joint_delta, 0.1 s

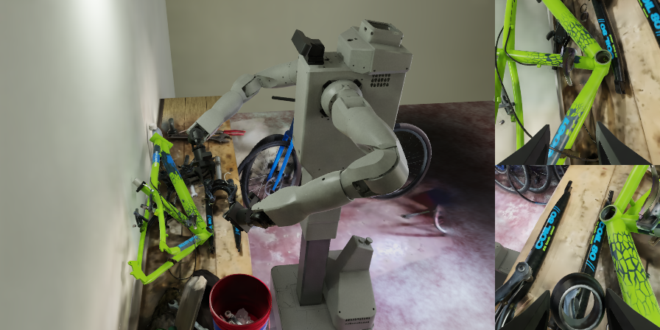R joints -58 -40 80 90 -30 -10 57, 530 11 186, -22 72 -66, 95 30 2, 46. L joints -1 99 -35 -115 3 -21 5, 462 353 255, 50 -65 -58, -65 15 -74, 39. Camera 534 1576 1332, -9 -82 -56, -99 11 0

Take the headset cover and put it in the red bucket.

R497520499517492485499489 L499444510498398477461501
